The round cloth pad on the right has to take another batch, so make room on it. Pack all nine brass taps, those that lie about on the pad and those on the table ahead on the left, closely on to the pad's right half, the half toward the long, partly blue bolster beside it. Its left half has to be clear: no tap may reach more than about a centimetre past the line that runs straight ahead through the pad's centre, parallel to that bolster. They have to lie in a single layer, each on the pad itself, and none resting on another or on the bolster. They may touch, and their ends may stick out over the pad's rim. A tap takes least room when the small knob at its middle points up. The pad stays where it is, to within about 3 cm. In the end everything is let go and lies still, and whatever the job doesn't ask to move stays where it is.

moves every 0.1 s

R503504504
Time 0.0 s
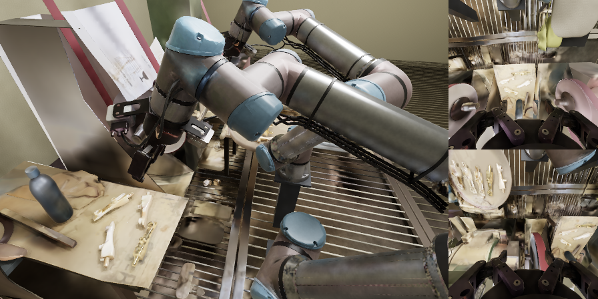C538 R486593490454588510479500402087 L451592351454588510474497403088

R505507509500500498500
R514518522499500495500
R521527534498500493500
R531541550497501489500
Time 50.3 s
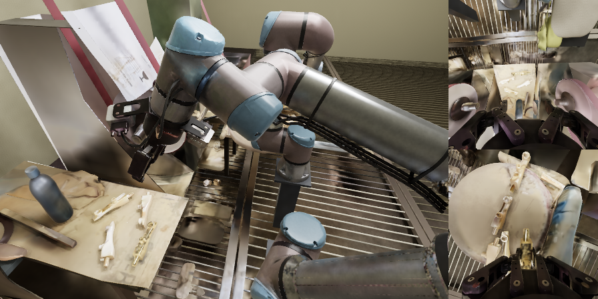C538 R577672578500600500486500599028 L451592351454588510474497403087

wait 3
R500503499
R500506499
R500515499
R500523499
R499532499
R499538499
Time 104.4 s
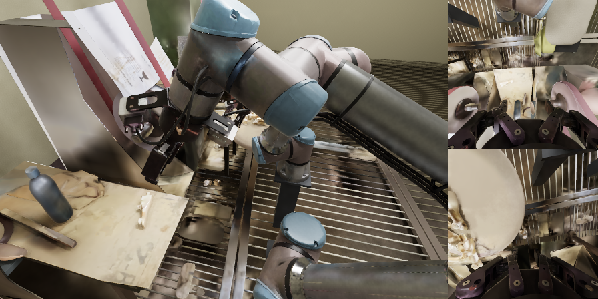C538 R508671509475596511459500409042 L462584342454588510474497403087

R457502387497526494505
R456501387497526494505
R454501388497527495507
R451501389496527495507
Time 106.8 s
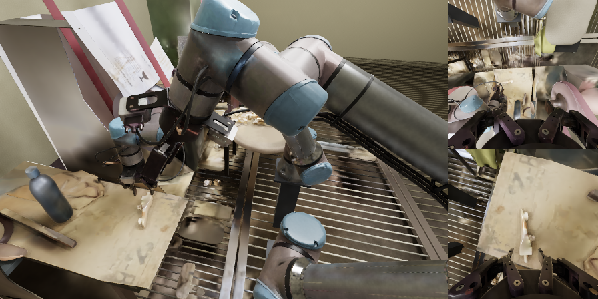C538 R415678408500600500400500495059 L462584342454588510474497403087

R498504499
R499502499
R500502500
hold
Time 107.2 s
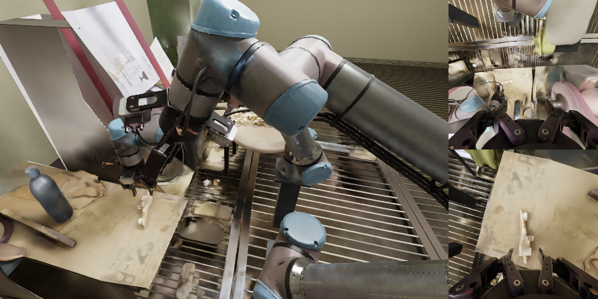C538 R414679408500600500400500495059 L462584342454588510474497403087

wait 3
R500504500
R500508500
R500520499
R499531499
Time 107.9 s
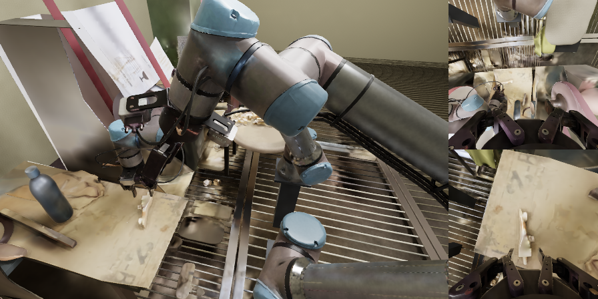C538 R414680408500600500400500495059 L462584342454588510474497403087

R499536499
R500538499
R500532499
R501525499
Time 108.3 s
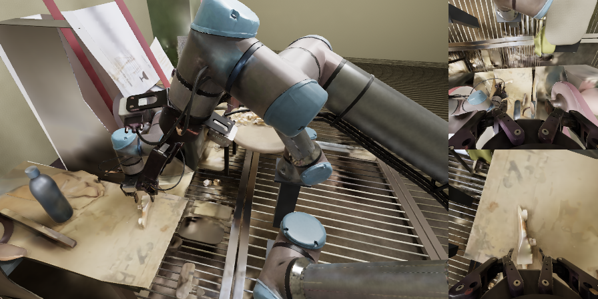C538 R414689407500600500400500495059 L462584342454588510474497403087

R501517499
R501510500
R501506500500500500460
R501503500500500500460
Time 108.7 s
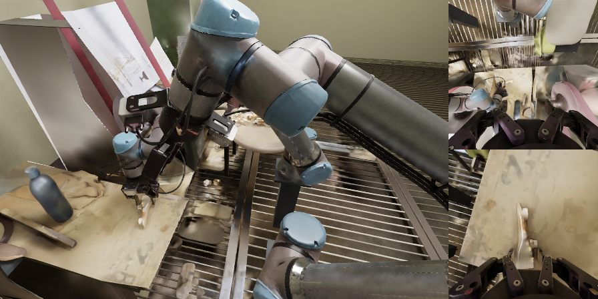C538 R414692407500600500400500495059 L462584342454588510474497403087

R501502500500500500460
hold
R501501500500500500460
R501500500500500500460
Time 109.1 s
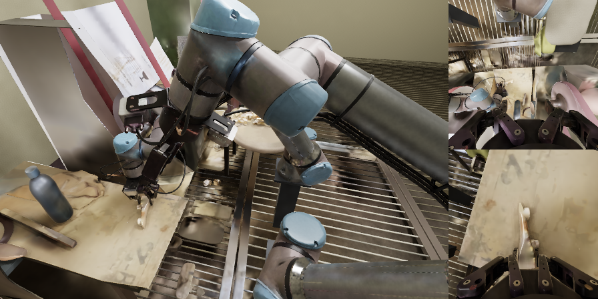C538 R414692407500600500400500495040 L462584342454588510474497403087

R501500500500500500460
R501500500500500500460
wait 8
R501493500
R501486500
R503465500500502499490
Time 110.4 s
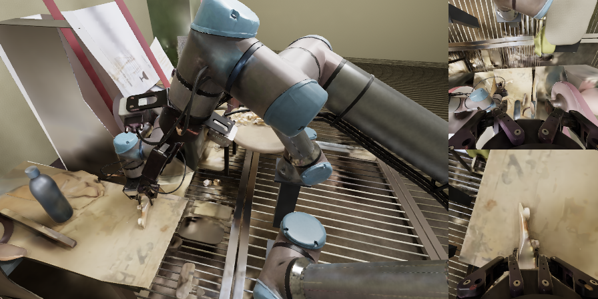C538 R414692407501600500400501495040 L462584342454588510474497403087

R503445500500503500490
R523436500500508501490
R545434500500512501490
R571449508500514501490
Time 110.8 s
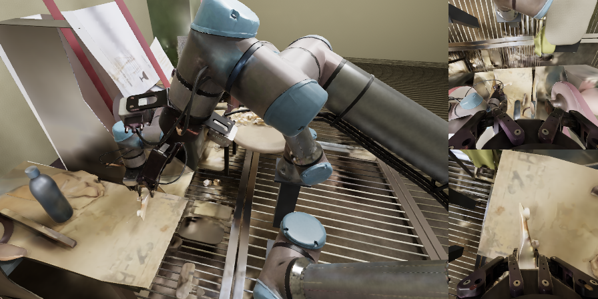C538 R419679408500600500400500501040 L462584342454588510474497403087

R591466515500515500490
R600480531500516500490
R602490545500518500490
R601495558500518501490
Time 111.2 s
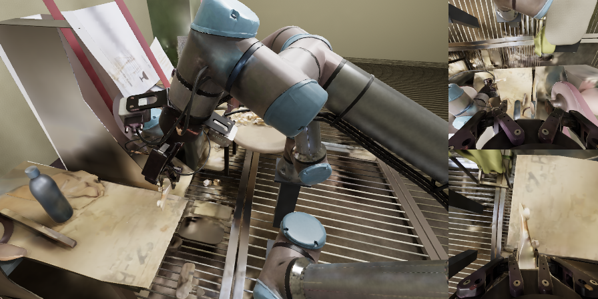C538 R442673414501600500401501514040 L462584342454588510474497403087

R598497567500519501490
R594498575500518501490
R590499580500517501490
R584499586500517500490
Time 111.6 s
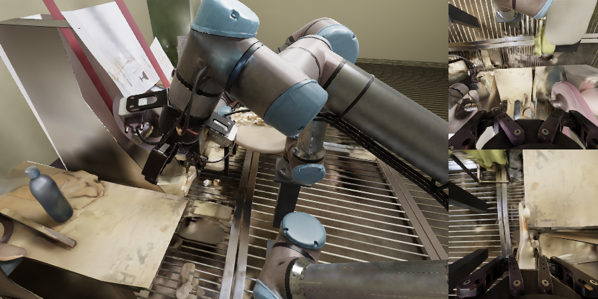C538 R462672429500600500404500527040 L462584342454588510474497403087

R579500590500516500490
R573500595500516500490
R569500599500517500490
R563500603500517500490
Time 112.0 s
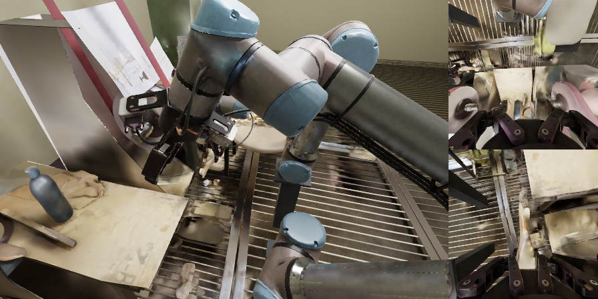C538 R482672455501600500409501541040 L462584342454588510474497403087

R558499605500518500490
R553499608500518500490
R550499610500518500490
R546499612500517501490
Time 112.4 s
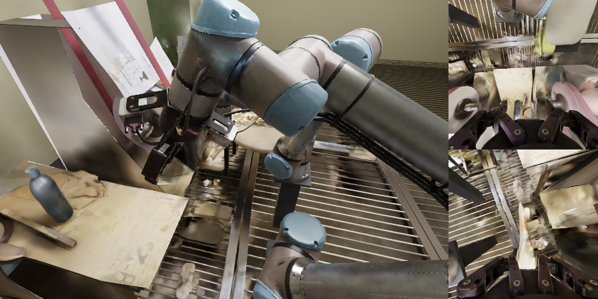C538 R494672481501600500416501554040 L462584342454588510474497403087

R544499613500517501490
R543499614500517500490
R541499616501517500490
R541498617501516500490
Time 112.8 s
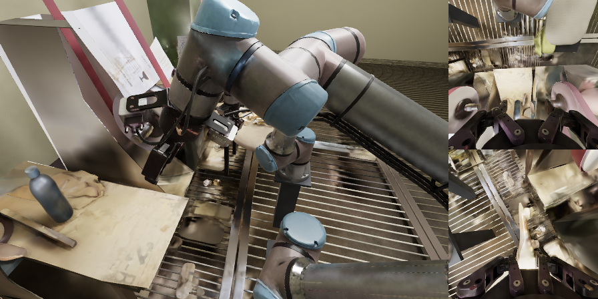C538 R504672508500600499424501566040 L462584342454588510474497403087

R541498617501516500490
R541498617501516500490
R541498617501516500490
R541498618500517500490
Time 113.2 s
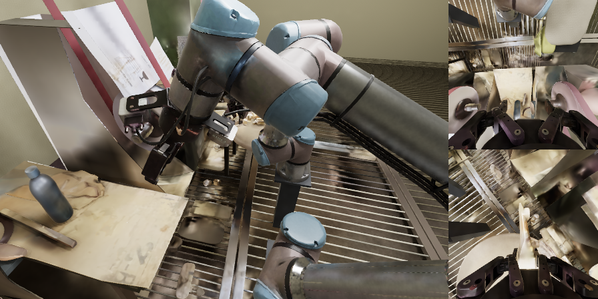C538 R513672535500600500434501575040 L462584342454588510474497403087

R541499618500517500490
R541499618500517500490
R541499618500517500490
R540502609501515500490
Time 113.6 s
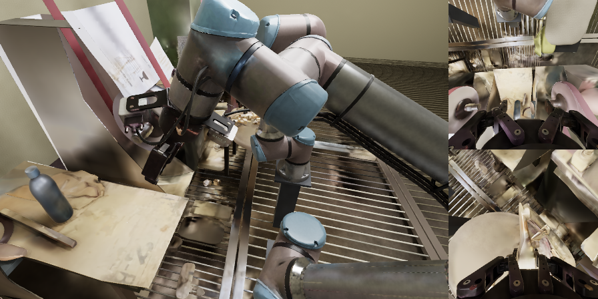C538 R522672563500600499445501584040 L462584343454588510474497403087

R538506600501513500490
R532509578501509500490
R526511559500506500490
R518509538500504500490
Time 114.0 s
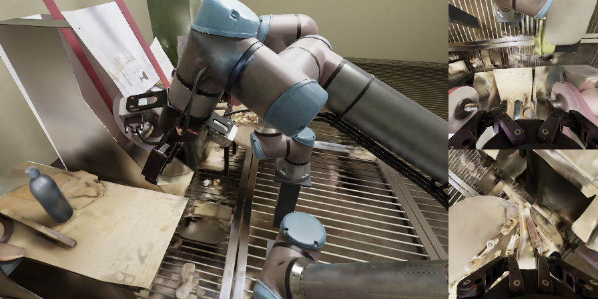C538 R530675583500600499452501588040 L462584342454588510474497403087

R511506523
R506502513
R503500507
R502499504
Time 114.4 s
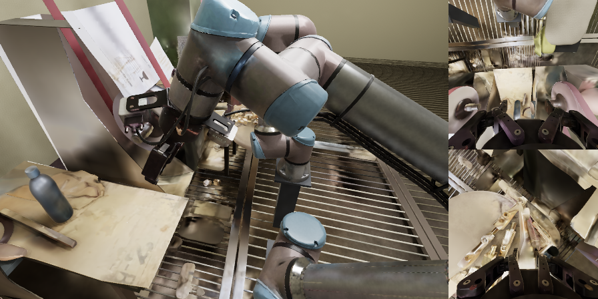C538 R532676587500600499454501589040 L462584342454588510474497403087

R501498503
R501498501
hold
hold
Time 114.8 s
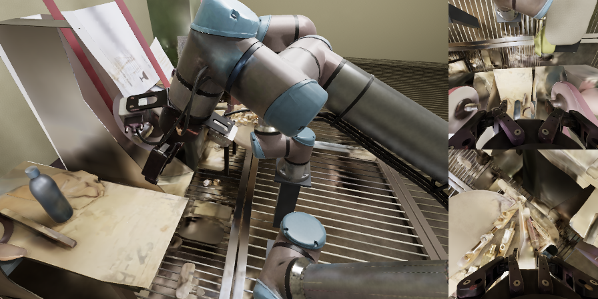C538 R532676588500600500454500589040 L462584342454588510474497403087

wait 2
R500503499
R500506500
R501515500
R501524500
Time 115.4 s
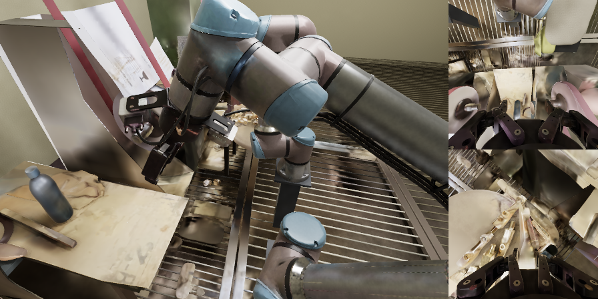C538 R532676588500600500454500589040 L462584343454588510474497403087

R501533500
R501539500
R501537499
R500534499
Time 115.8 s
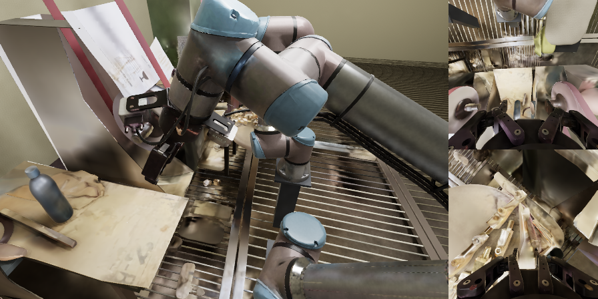C538 R532684588500600500454500589040 L462584343454588510474497403087

R500527499
R500522499
R500515499
R500510499
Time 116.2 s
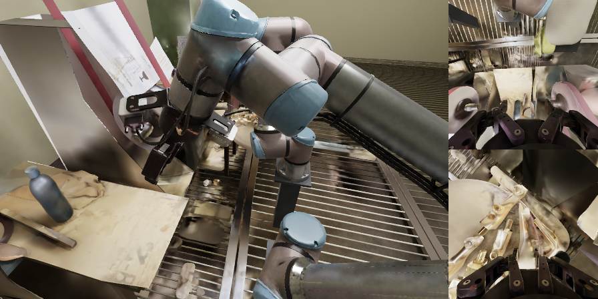C538 R532689588500600500454500589040 L462584343454588510474497403087

R500507499500500500514
R500505499500500500509
R500503499500500500509
R500502499500500500509
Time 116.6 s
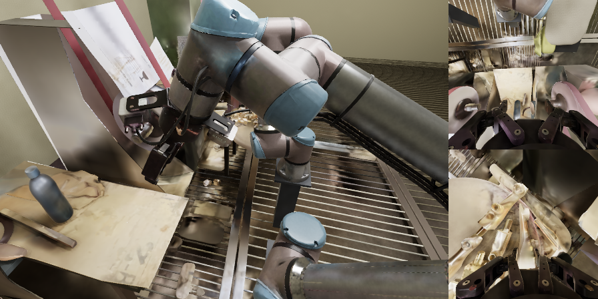C538 R532690588500600500454500589046 L462584343454588510474497403087

R500501500500500500506
hold
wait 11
R500493500
R500487500
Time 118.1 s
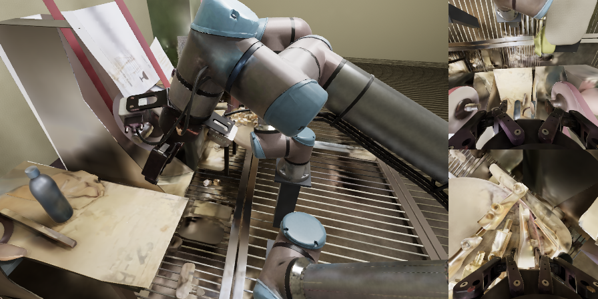C538 R532691588500600500454500589048 L462584343454588510474497403087

R500468499
R501451499
R510431494500500500516
R518417490500500500516
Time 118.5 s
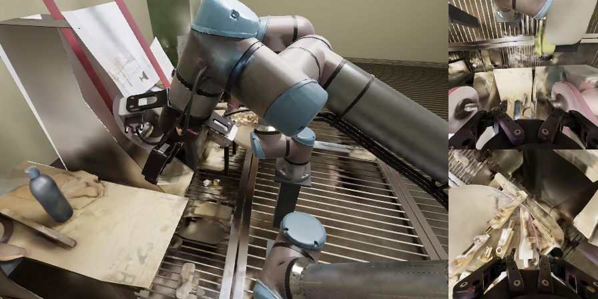C538 R533680588500600500454500589048 L462584343454588510474497403087

R534411481500500500528
R547410474500500500528
R552418471500500500523
R553426470500500500520
